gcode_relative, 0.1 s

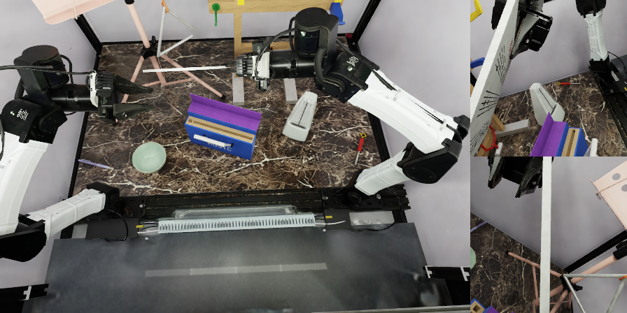R 205 3 437, 16 97 -18, 74 0 67, 5. L 150 178 410, 5 -99 -14, -94 0 -33, 30. Camera -189 -3 878, 38 -1 -92, -4 -100 -1

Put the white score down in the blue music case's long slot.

T1 G91 G1 X-1.0 Y0.1 Z-6.2 A-1.0 B3.5 C-1.4 S0.0
T2 G91 G1 X3.1 Y1.3 Z-7.7 A0.5 B3.4 C1.1 S30.3
